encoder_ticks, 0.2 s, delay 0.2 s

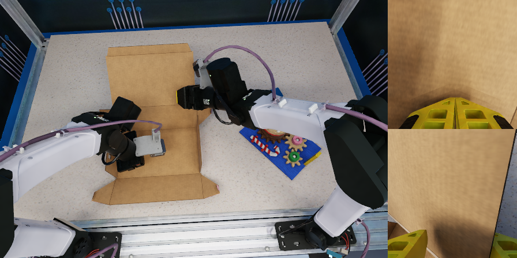R joints 33 106 62 9 -14 26, 390 13 104, 52 65 -56, 44 -76 -48, 44. L joints -23 90 47 -39 9 51, 228 163 15, 4 -19 -98, -98 -20 0, 0. Camera -1 6 696, 42 -1 -91, -5 -100 -1
2419,3250,2755,2147,1889,2344,44,1786,3075,2578,1600,2151,2633,0

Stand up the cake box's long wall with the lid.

2428,3210,2731,2173,1873,2330,43,1786,3095,2556,1653,2151,2630,0
